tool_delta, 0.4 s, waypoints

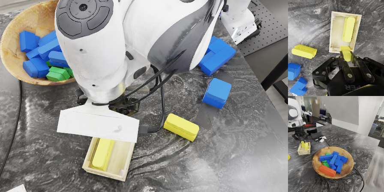R -76 544 222, -2 100 2, -99 -2 15, 26. Camera 685, 0 89 45, 100 0 0

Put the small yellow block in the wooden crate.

R500505508503501508474
